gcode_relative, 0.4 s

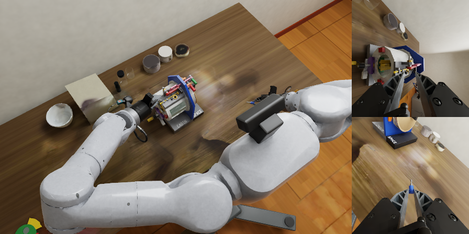R 226 -310 88, 63 24 -74, 65 -68 33, 9. L 402 69 241, 28 -84 -47, 2 -48 88, 23. Camera -34 286 1134, 35 -23 -91, -56 -83 0

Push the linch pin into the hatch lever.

T1 G91 G1 X57.5 Y46.3 Z58.5 A-20.3 B-12.1 C31.2 S0.0
T2 G91 G1 X0.0 Y0.0 Z0.0 A0.0 B0.0 C0.0 S22.8
